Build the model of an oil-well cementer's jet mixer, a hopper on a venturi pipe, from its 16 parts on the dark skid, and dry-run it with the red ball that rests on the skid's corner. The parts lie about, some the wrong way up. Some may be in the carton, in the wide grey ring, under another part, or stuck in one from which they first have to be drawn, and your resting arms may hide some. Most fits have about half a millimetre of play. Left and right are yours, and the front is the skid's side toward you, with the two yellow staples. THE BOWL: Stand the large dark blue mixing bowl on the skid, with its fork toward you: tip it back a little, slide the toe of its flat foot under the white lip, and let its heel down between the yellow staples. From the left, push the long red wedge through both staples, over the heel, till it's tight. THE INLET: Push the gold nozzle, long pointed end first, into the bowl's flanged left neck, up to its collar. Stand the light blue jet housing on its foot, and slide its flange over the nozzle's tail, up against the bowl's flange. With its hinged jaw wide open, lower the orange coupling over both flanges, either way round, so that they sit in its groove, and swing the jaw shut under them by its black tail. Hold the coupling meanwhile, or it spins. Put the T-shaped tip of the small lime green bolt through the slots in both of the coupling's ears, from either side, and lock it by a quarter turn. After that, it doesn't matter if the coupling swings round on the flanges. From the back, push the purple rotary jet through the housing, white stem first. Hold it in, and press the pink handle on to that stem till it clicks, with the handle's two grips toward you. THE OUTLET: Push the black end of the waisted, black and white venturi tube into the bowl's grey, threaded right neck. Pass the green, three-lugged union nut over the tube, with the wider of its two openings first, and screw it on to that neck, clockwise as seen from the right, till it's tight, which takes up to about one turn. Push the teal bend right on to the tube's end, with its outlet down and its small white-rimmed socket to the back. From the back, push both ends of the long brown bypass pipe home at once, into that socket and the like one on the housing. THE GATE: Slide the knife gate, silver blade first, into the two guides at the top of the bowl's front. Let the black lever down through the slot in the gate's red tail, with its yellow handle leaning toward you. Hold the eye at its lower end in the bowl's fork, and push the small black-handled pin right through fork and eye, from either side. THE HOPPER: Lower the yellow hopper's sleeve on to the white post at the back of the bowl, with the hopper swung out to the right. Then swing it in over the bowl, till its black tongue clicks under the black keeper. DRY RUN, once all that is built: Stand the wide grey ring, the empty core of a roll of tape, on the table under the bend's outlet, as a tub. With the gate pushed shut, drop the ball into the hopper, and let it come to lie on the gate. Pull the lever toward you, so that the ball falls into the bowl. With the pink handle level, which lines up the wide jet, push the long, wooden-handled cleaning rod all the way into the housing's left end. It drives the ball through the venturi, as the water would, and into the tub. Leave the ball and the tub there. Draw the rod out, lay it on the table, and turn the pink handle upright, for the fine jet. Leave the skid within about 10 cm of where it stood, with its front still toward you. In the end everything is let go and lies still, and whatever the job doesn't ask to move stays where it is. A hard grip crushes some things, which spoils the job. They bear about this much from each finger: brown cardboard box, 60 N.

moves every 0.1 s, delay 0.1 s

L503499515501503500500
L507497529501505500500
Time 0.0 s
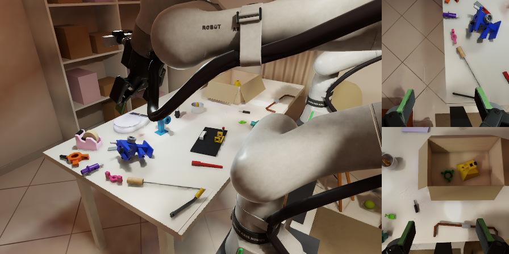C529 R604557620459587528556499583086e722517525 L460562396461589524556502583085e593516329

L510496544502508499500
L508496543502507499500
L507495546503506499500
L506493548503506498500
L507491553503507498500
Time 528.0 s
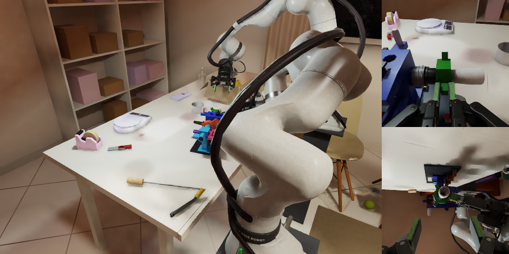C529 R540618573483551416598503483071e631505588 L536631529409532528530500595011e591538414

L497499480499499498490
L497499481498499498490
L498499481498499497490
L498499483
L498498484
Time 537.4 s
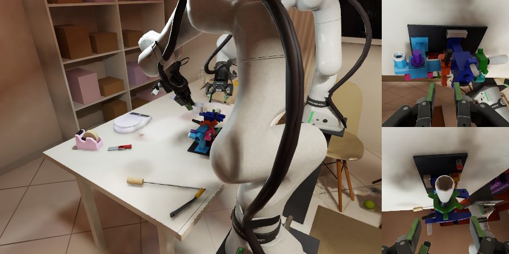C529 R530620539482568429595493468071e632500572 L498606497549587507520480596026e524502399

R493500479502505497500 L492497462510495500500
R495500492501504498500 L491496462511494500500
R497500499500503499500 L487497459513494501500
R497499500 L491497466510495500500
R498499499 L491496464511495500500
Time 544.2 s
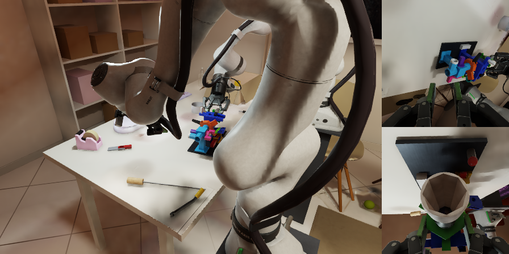C529 R524631520479569430595497468051e622506568 L474605450539574555502440580026e531490359

R501499500500500500460
R501499501500500500460
R501499501
R501499501
R501499501
R501499501
R501499501
R501499501
R501499500
R501499500
R500498497
R499498493500502499490
R499497490
R498496486501503499490
R498496487498503492490
R498496487495503484490
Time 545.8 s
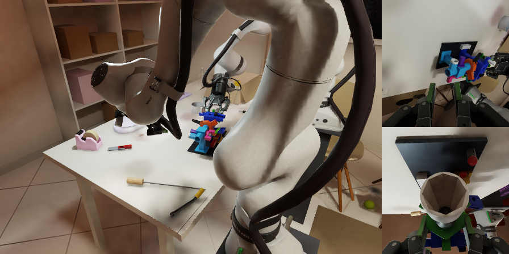C529 R524631520478569431594497467050e622506568 L474605450539574555502440580026e530490359

R497497487493501478490
R497497488490499474490
R497497488488499472490
R497498488488499471490
R497498488488498471490
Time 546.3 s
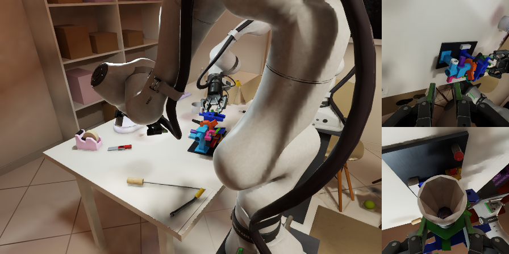C529 R524631520492567426589472465050e618509570 L474605450539574555502440580026e530490359

R497498488488498471490
R497498488489498471490
R496498488489498471490
R497498489489498471490
R497498489489498470490
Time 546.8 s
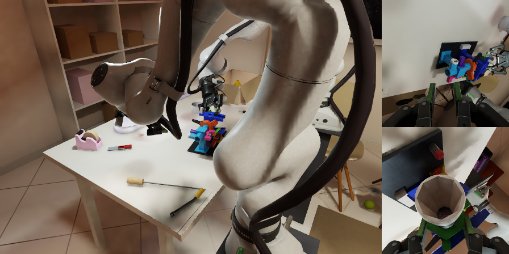C529 R524631520509557419577444470050e611518574 L474605450539574555502440580026e530490359

R496499489489497470490
R496499489489497470490
R496499489488497471490
R496499489489497471490
R496500489489497471490
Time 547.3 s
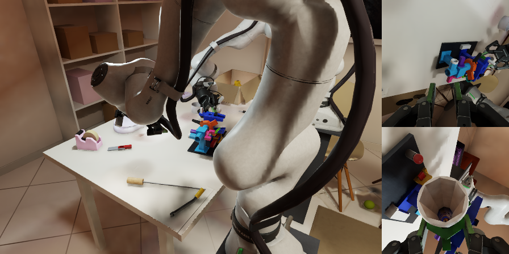C529 R524631520525540412555419479050e602531578 L474605450539574555502440580026e530490359

R496500489489497471490
R496500489489497471490
R496500489489498471490
R496500489491498478490
R496500489494498486490
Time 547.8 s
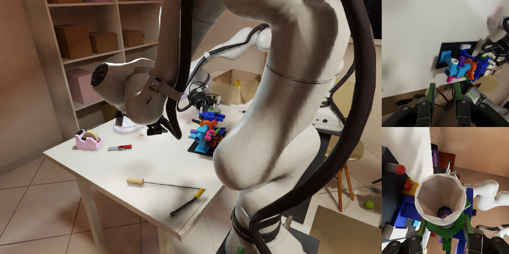C529 R524631520536517408523403491050e595549582 L474605450539574555502440580026e530490359

R496499489497498492490
R496499489499499494490
R496499489500499496490
R496499489501499496490
R496499489501499496490
